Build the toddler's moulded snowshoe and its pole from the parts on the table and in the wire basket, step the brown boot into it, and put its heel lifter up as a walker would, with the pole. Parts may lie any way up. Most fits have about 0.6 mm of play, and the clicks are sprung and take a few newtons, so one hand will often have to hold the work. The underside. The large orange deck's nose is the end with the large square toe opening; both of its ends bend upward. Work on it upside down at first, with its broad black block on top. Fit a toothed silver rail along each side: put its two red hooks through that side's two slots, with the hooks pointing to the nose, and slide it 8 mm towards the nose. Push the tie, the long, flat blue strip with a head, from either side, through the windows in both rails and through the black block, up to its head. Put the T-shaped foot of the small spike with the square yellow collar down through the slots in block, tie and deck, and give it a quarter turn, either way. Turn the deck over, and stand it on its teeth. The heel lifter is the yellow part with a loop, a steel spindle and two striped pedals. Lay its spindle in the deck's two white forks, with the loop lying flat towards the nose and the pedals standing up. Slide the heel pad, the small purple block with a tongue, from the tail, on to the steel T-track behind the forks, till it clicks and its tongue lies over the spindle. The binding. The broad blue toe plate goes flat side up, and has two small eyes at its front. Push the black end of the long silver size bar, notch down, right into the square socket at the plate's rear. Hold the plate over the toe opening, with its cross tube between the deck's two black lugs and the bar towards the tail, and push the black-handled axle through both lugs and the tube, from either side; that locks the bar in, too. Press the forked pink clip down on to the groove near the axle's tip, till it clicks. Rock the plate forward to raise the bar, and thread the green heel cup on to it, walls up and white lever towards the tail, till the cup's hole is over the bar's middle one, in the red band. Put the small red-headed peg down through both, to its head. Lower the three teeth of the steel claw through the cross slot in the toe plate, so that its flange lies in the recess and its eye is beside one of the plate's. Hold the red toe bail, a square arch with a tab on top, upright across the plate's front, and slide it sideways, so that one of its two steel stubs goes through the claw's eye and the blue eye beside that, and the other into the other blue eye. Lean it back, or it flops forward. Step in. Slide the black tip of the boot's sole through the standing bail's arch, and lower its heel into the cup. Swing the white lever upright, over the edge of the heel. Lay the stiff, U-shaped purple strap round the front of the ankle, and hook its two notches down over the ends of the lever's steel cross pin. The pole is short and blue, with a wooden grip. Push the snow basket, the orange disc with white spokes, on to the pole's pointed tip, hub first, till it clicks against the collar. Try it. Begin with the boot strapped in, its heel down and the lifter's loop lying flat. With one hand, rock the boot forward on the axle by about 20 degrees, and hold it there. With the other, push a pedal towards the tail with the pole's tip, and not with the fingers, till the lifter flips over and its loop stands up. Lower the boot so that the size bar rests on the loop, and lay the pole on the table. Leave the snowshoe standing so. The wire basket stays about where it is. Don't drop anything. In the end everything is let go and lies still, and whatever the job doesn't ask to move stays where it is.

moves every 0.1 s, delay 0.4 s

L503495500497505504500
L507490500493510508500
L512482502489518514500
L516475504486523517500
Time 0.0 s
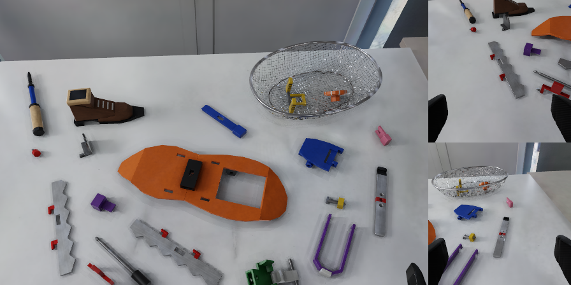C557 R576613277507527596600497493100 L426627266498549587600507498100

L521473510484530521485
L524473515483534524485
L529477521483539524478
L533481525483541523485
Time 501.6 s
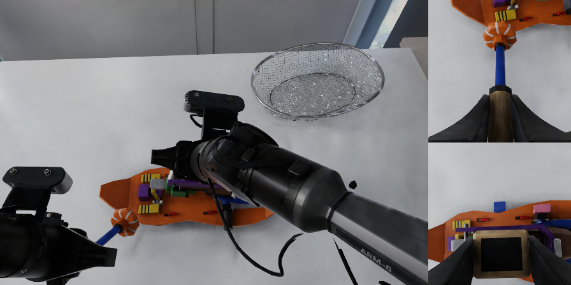C557 R493623322478584549597523505048 L457618282522594524597481485020

R516459476499501502500 L498507552514493496490
R525448469497502503500 L495510570519490495490
R546471464488504509500 L486511584525488496490
R563497461479507514500 L478511591528486497490
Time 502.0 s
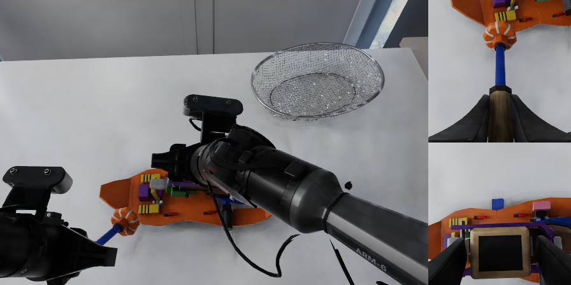C557 R494625321479585548598521505065 L457618283523594526597481486020

R569515461477511522500 L465512590529484500490
R563518461479513528500 L455515586529483502490
R552509467488518533500 L443519577528482506490
R545501477496523535500 L433524569527481509490
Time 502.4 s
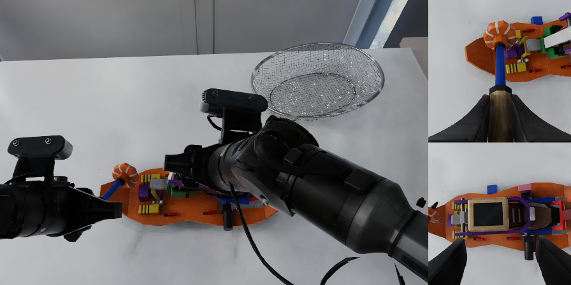C557 R503615312477588541597524502065 L454622304522586546598480491020

R542495488505527532500 L425529556526480512490
R541493495510530528500 L423533545525482514490
R536492501512528521500 L434540529520485514490
R532492503511525515500 L445546518515488512490
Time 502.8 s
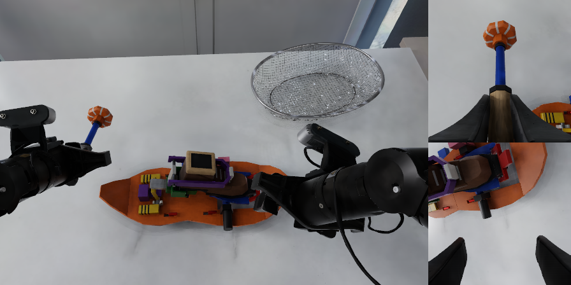C557 R525624299459588522586546476065 L440628330508569572599485504020

R520491504509516509500 L468544508510493508490
R511491504506508504500 L485540503506497504490
R505491504505504502500 L494523501504499502490
R504491503504502501500 L497509501503500501490
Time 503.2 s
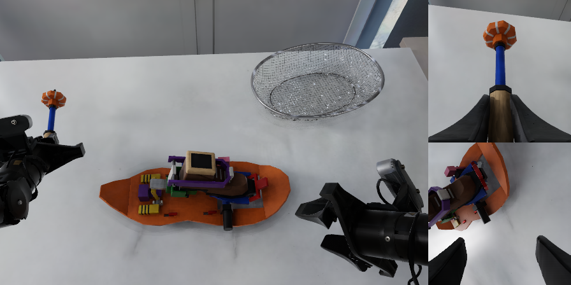C557 R537625295445573540558568456065 L417641344485551585598497520020

R503492503504502501500 L498501501
R503492503503502501500 L498500500
R501494502502502501500 L497500500
R501496501 L497500500
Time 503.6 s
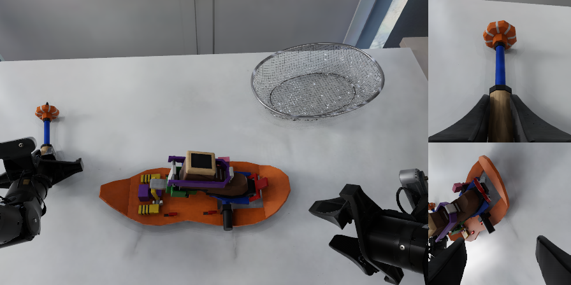C557 R541625296445569547551572453065 L412653345479546586597501523020

R501498500 L497500500
L498499500
L498499499
hold
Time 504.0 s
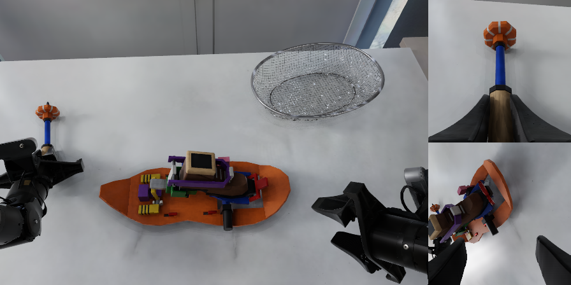C557 R541623297445568549550573455065 L412653345479545587597501523020

hold
hold
hold
hold
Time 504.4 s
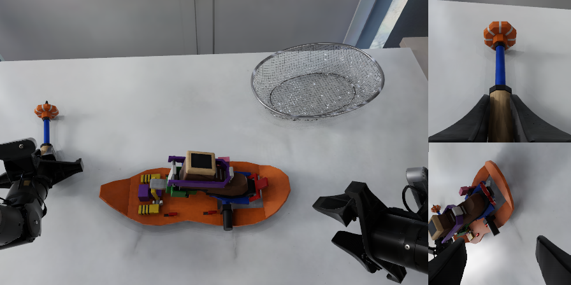C557 R541623297446567550550574455065 L412653345479544587597501523020

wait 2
L500500500500500500520
L500500500500500500520
L500500500500500500516
hold
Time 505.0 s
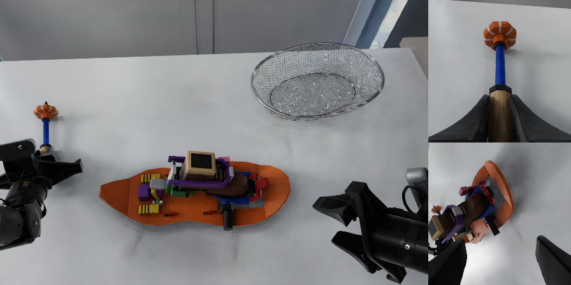C557 R541623297446567550549574454065 L411653345479544587597501524020

hold
hold
hold
L503495489
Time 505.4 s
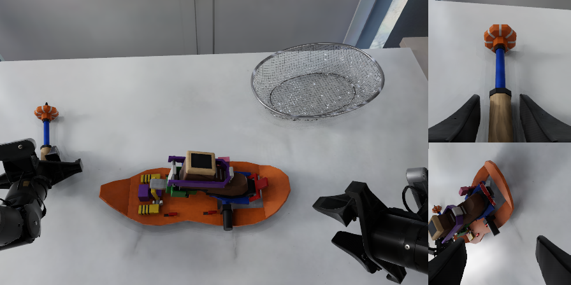C557 R541623297446567550549574454065 L411653345478544587597501524038

L505490478
L507481460499499499500
L508474449499498499500
L496472446494490492500
L483473449488483485500
L486480451482481476500
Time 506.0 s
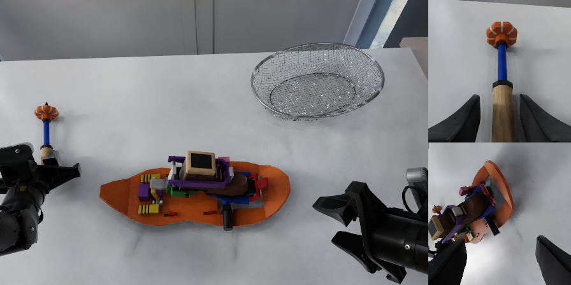C557 R541623297446567550549574454065 L412651340478545587597501524038

L495487450479482469500
L518496448477488461500
L536500446478493456500
L551498450480498455500
